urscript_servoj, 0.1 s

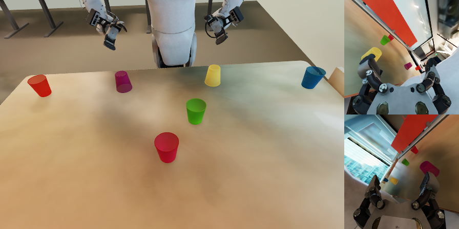R joints -162 -39 80 -110 -52 -32 -71, 103 -252 190, 91 40 11, 34 -58 -74, 115. L joints 146 -45 -55 -105 56 -21 77, 80 202 196, 93 -33 14, -32 -57 76, 119. Camera 992 1 552, -71 -1 -70, 2 100 -3
servoj([-2.8308, -0.6731, 1.3991, -1.9114, -0.9062, -0.5566, -1.2443]) # right
rq_move(11) # right
servoj([2.5414, -0.7862, -0.9641, -1.8289, 0.9766, -0.3639, 1.3452]) # left
rq_move(2) # left

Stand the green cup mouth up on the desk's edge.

servoj([-2.7623, -0.7088, 1.3869, -2.0485, -0.8215, -0.3647, -1.0000]) # right
rq_move(32) # right
rq_move(0) # left
